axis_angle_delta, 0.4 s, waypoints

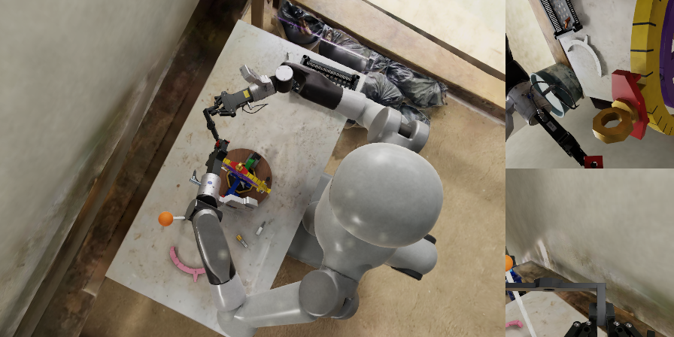R 516 -125 338, 66 75 0, 74 -65 -18, 9. L 439 -21 381, 25 -80 -55, 36 61 -71, 19. Camera 256 127 1434, 6 -12 -99, -91 -42 0

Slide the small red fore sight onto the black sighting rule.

right position: 0.0 0.0 0.0; rotation: 0.15 -0.51 -0.85 0.1; gripper: 0.0
left position: 0.4 -0.4 -0.1; gripper: 0.0
